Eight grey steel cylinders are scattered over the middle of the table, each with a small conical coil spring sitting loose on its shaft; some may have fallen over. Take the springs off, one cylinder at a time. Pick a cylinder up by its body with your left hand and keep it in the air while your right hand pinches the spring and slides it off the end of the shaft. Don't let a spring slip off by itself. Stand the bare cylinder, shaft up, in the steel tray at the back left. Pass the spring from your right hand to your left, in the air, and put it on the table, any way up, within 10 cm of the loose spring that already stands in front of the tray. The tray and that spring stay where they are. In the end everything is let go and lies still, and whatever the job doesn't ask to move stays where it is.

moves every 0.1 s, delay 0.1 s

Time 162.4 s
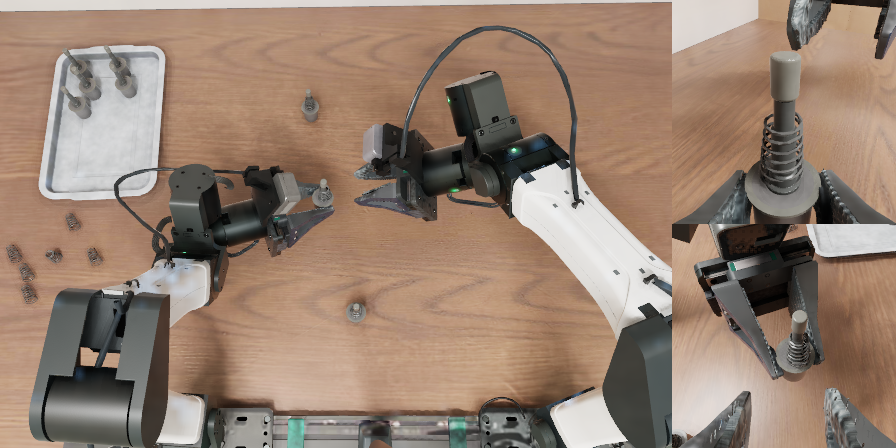C571 R502675323415552502504504600037 L493688325592519533535496406026

R501505504500502498500 L502492502504502499490
R501505504499502498500 L502492502503502499490
R501505504 L502492502503502499490
R501505504 L502492502504502499490
R501505504 L502492502504502499490
R487511507499503497500 L501495500502501499490
R473517510498504495500 L500497498
R467519509497504495500 L500497498
R470519508496505494500 L501498498
R483509504497504497500 L501498498
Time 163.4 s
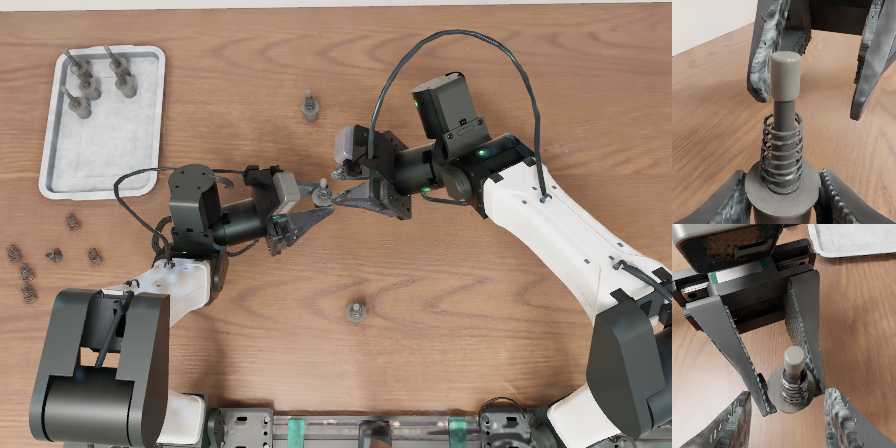C571 R493679325416554501504505600037 L493688325592519534535497406026

R491500501498502500500 L500499498
R498497502 L501499497
R499497502 L501499497
R499497502 L500499497
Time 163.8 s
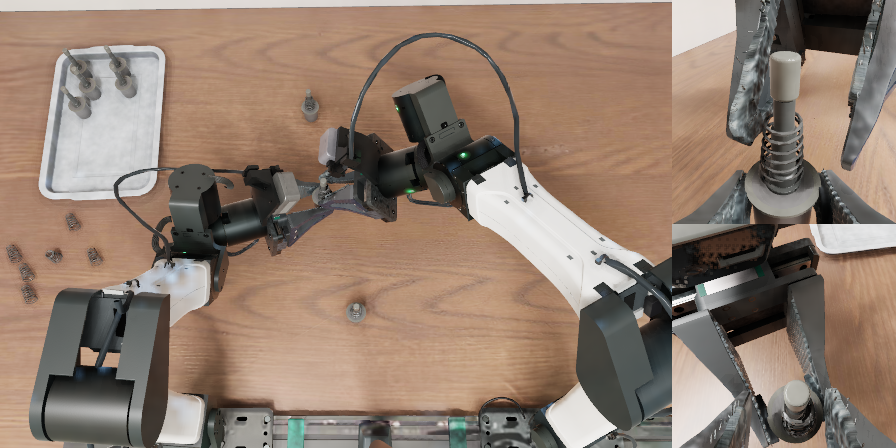C571 R490681324417556500505508600037 L493688325592519534535497406026

R499498502 L501499497
R499497503 L501499497
R499498502 L501499497
R499498502 L500499497
R499498502 L501499497
R499498502 L501499497
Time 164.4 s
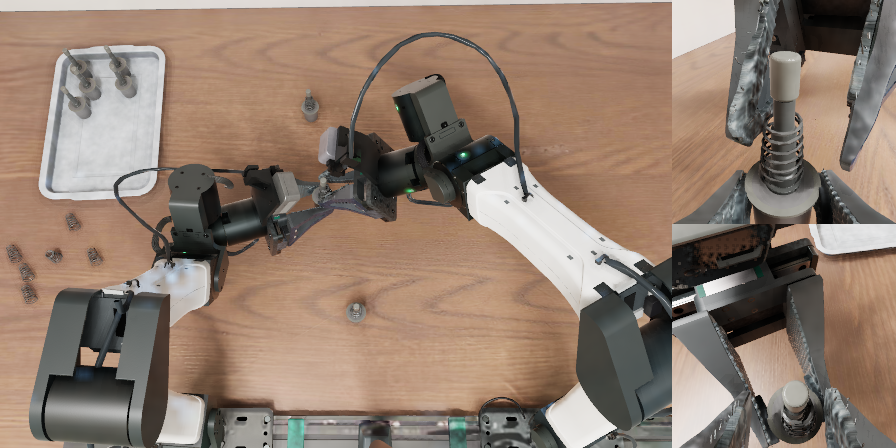C571 R490681324417555500505507600037 L493688325592519534535498406026

R499498502 L500500497
R499498502 L500500497
R499498502 L501500497
R500499502 L501500497
R500499501 L500500497
L500500497
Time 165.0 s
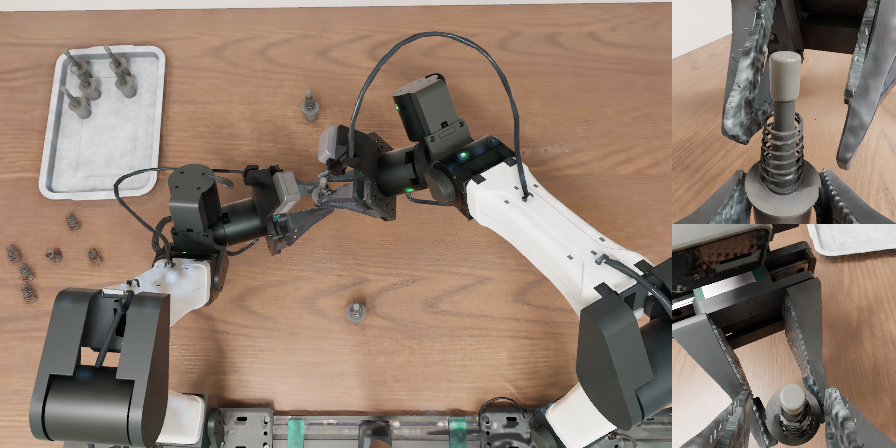C571 R490680325417555501506507600037 L493688325592518534535498406026

L501500497
R500500500500500500486 L500500498499501500490
R501501499500500500486 L500501499
R501501499500500500479
R501501499500500500485
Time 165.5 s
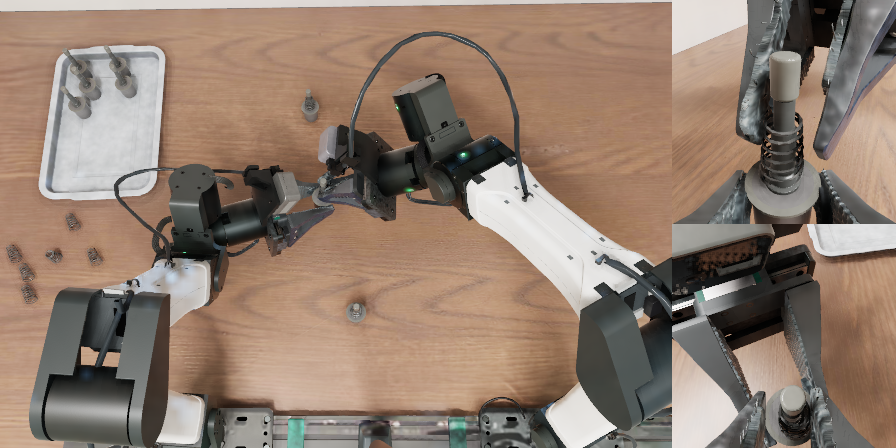C571 R490680325417555501506507600020 L493688325592519534535496406026

R501500499500500500492 L500498501502500500490
R500499500500500500494 L500497501
R501488499501500501494 L500499500
R502478498502500501494 L500501500501500500490
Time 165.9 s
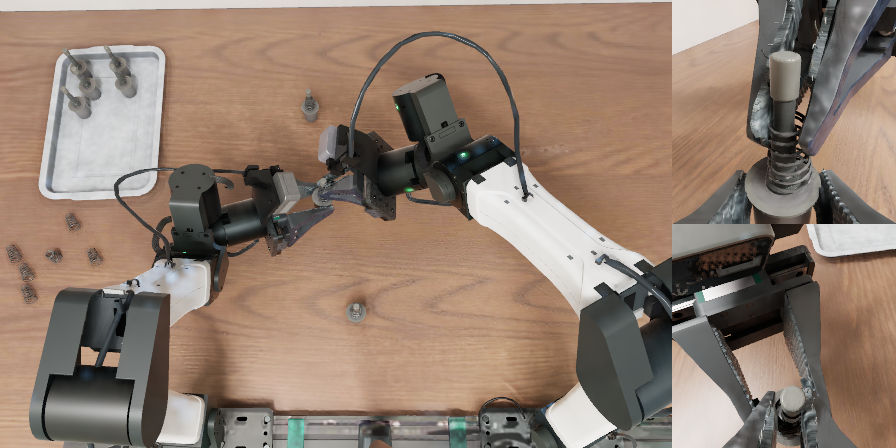C571 R490680325417555501506507600014 L493688325592519534535496406026

R503470498 L499506497499500500490
R503463498503500502490 L499512493497500500490
R506457502506500503490 L498513493
R510454506507501503490 L498511495
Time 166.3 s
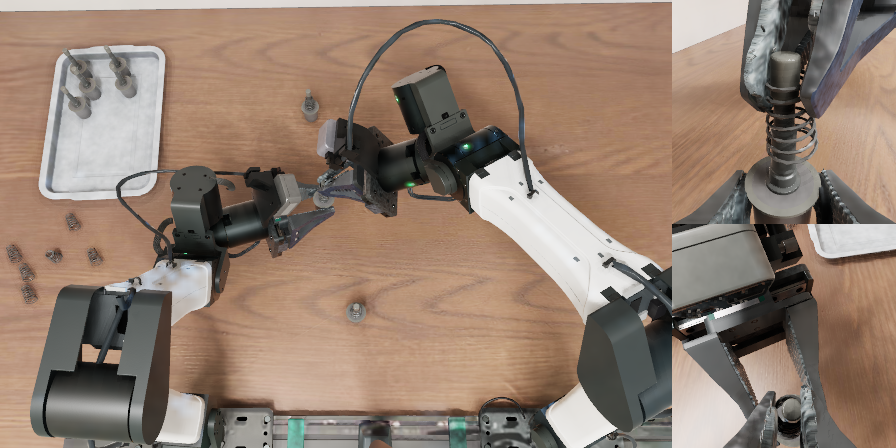C571 R490675325417556500506509599014 L493690324592519533535496406026

R508456503506499503490 L499507498
R507458500504498504490 L499506498
R509463500504498504490 L479503506500493500490
R513467501504498504490 L460497515501485501490
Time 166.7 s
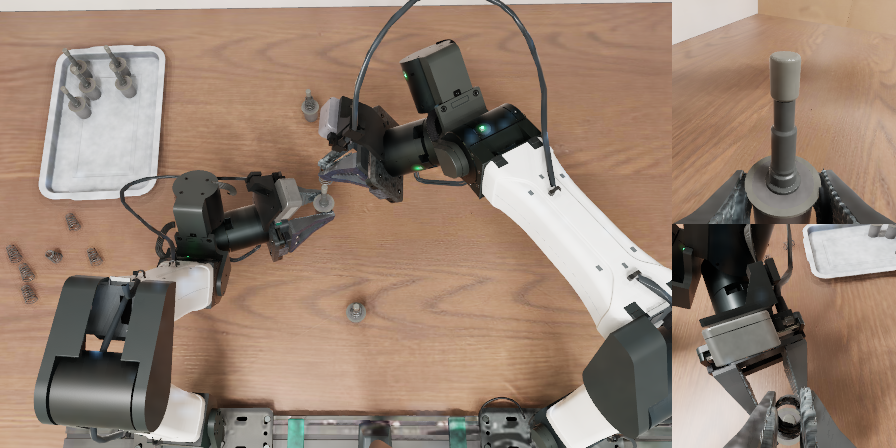C571 R491664325417555501506507600014 L493692324592520534535495407026

R501485503494501503490 L438490530503477501490
R486501505485504504490 L427483538505473502490
R475512508474508504490 L421488540503470502490
R471521511465512503490 L419493540501470503490
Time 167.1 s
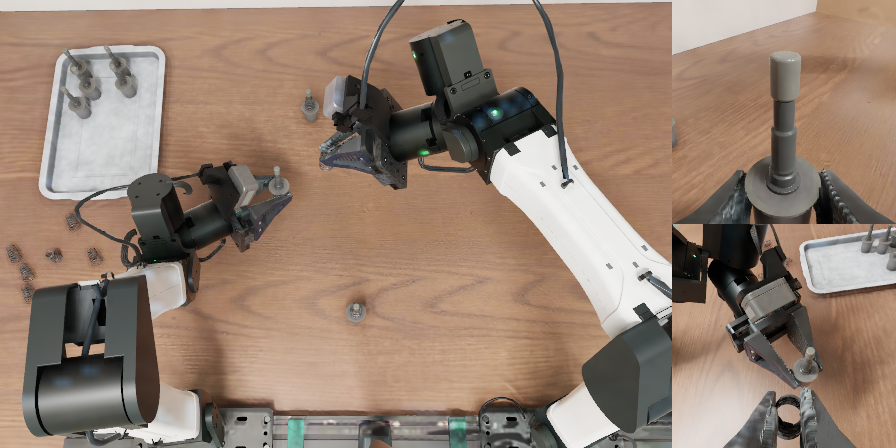C571 R489660329414552500509515598014 L470692334578522559561494421026

R471519511461515503490 L418495539501469503490
R471513512461516504490 L416498539501469503490
R471511512460517504490 L416500538500468502490
R471513512459517504490 L414498539500468502490
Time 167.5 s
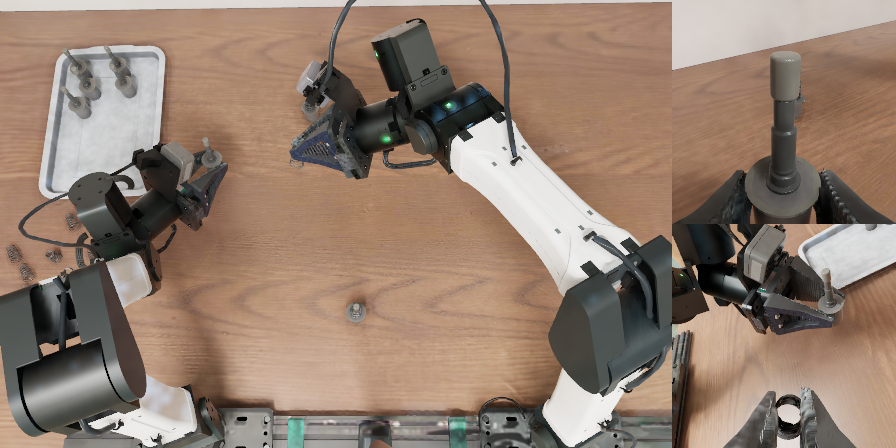C571 R480666333412548496520544588014 L447693345557524578581495442026

R470517512457517503490 L412498538500467503490
R469518513457517503490 L411498538500466503490
R464523520458519502490 L412499538500467503490
R461527526460521500490 L413500538501467503490
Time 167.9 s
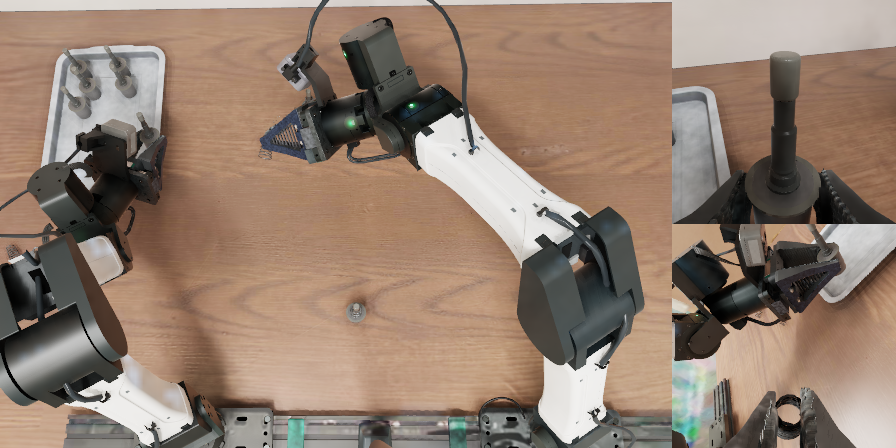C571 R470670339409541495530573562014 L421696356528528592596496472026

R458529525466518499490 L428506544501472503490
R458528523473514499490 L443511550501476503490
R465518519483509499490 L463519552501484502490
R472509515490505499490 L478523552502490502490
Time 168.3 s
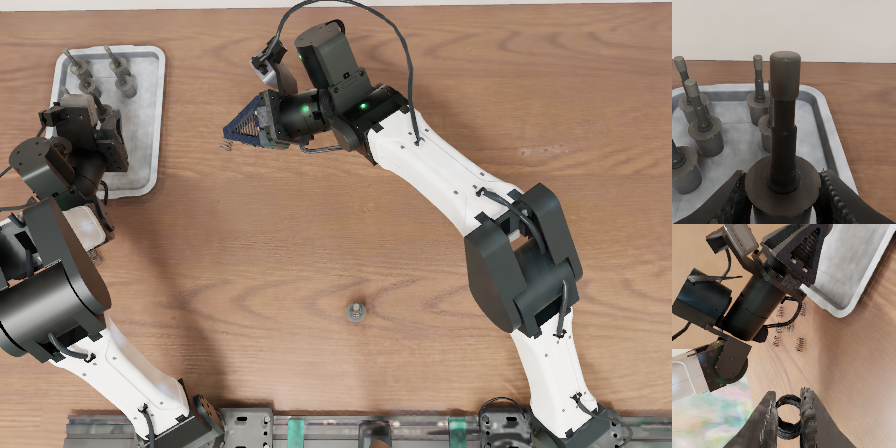C571 R455677345408539495535588533014 L400702371502530595600498498026

R485504510496503499490 L491524540502495501490
R494503507499503499490 L495522528502498501490
R500507505499503498490 L495508515503498501490
R500509504499502498490 L494496510504498502490
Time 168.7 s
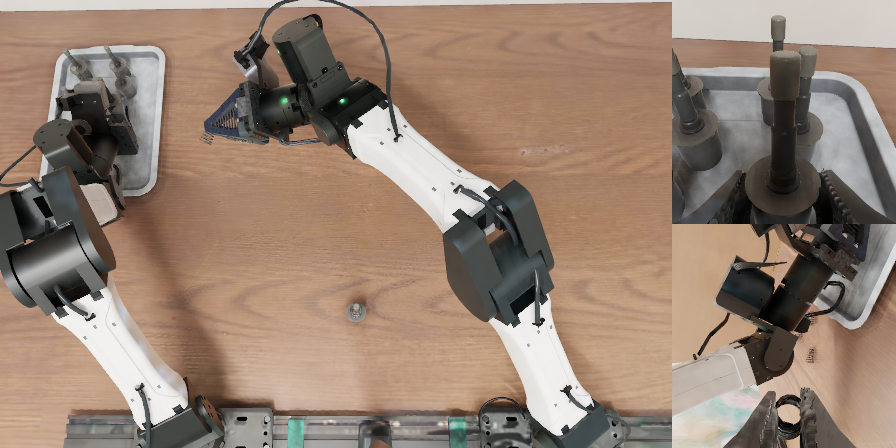C571 R450677348407537495535590527014 L398714381499533595600498502026

R500508504 L495488508505499502490
R500508504 L496486508504499502490
R500508504 L497488507504499502490
R500509504 L497489506503499502490
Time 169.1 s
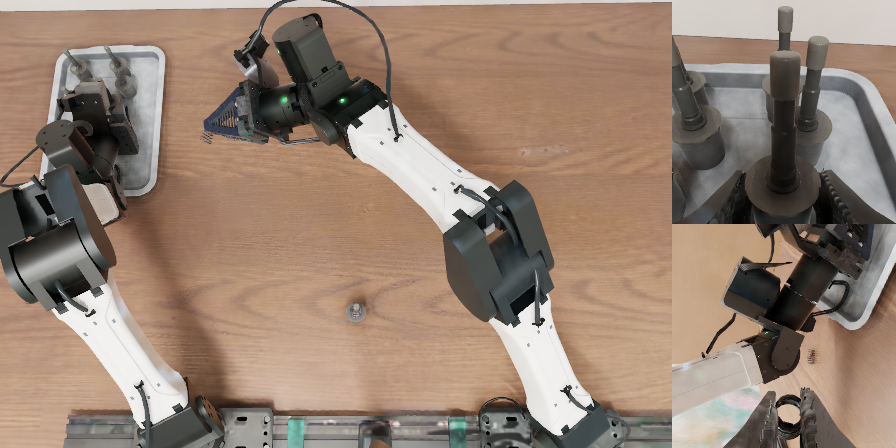C571 R450676348407537495535590527014 L398714382497532595600498503026

R501510504 L497489506503500502490
R501510503 L497489506504500502490
R501510503 L497489506504500502490
R501511503 L496490506503499502490
R501511503 L496490506503499502490
R501511503 L496490506503499502490
R501511503 L497490506503500501490
R501511503 L497490506503500501490
R501510503 L497489506503500502490
R501510503 L496489506503499502490
R501509503 L496490506503499502490
R501509503 L495492509505499502490
R501509503 L493495512506499503490
R501509503 L494496511505499503517
R501509503 L496497508504499502517
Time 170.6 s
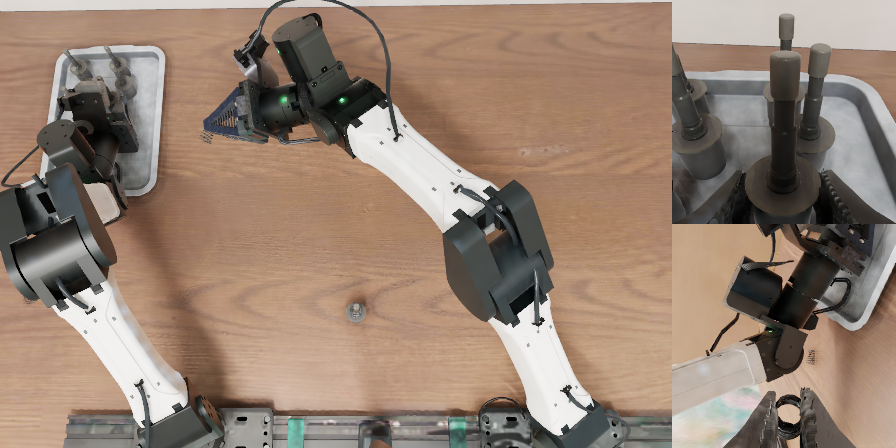C571 R450677348407537495535590527014 L397715383497530596600499503026

R501508503 L498497504502500501515
R500505502 L502505500499500500500
L501490491501501499500
L499473483504502498500
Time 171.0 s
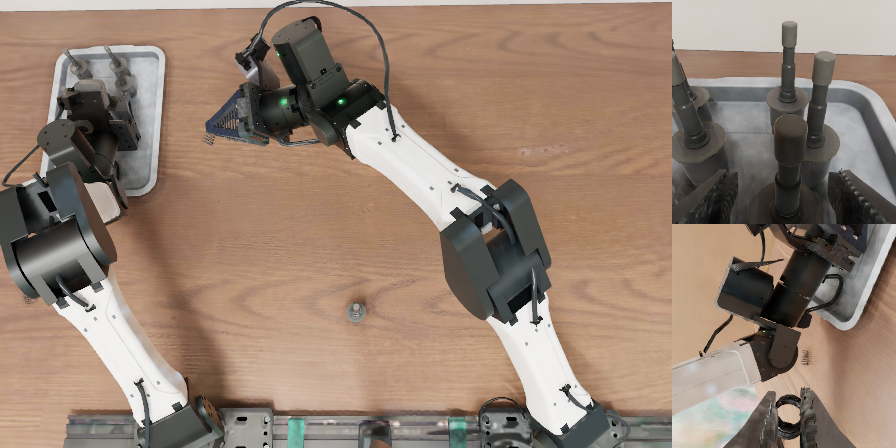C571 R450679349408539496537589525014 L397714384497528596600500503042

L507459470506504498500
L514439466509507500500
L525438456508511503500
L536448448504515504500
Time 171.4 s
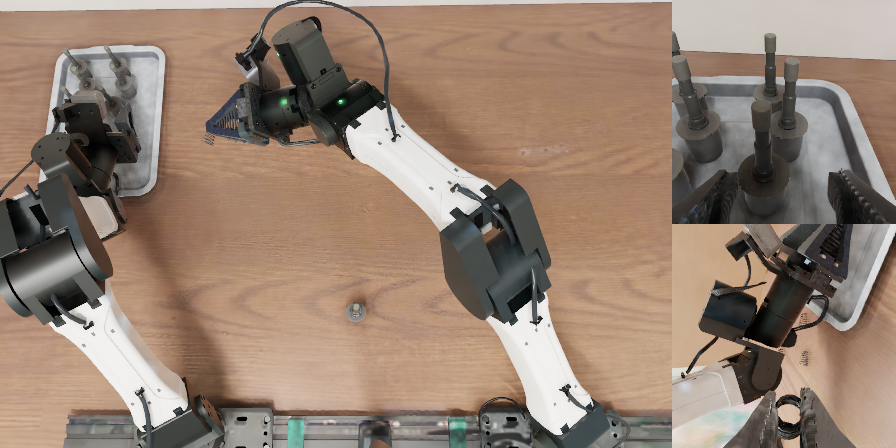C571 R450679349408539496537589525014 L402704373502525597600498499042

L545459443502517504500
L548464443502519504500
L551467443502520503500
L552470443502521502500
